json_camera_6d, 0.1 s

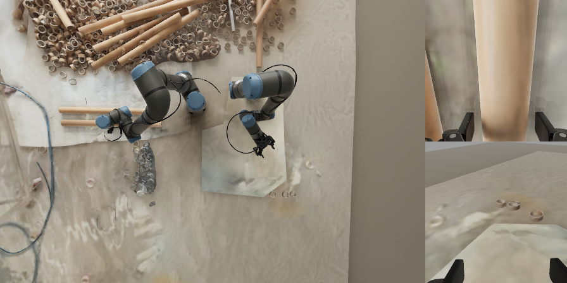R 376 79 1336, 54 69 47, -78 63 -3, 88. L -712 -127 1407, -29 -4 96, -1 100 4, 66. Camera 1477, 7 5 -100
{"right": {"position": [0.376, 0.079, 1.336], "rotation": [0.316, 0.356, -0.880, -0.779, 0.626, -0.027], "gripper": 0.088}, "left": {"position": [-0.712, -0.127, 1.407], "rotation": [0.957, -0.004, 0.292, -0.009, 0.999, 0.044], "gripper": 0.066}}

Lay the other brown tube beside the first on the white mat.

{"right": {"position": [0.376, 0.079, 1.337], "rotation": [0.316, 0.355, -0.880, -0.779, 0.627, -0.027], "gripper": 0.087}, "left": {"position": [-0.712, -0.124, 1.376], "rotation": [0.957, -0.004, 0.291, -0.010, 0.999, 0.044], "gripper": 0.066}}
